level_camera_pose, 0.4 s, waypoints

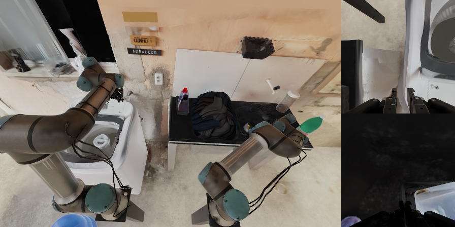R 869 1194 711, -29 95 8, -94 -27 -21, 4. L -336 744 711, 31 95 0, -95 31 2, 20. Camera 1078, 1 78 62, 100 -2 0
R717798428471595508406473479004 L416686428531595500405531502020

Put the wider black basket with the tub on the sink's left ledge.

R716760421474596511404475489000
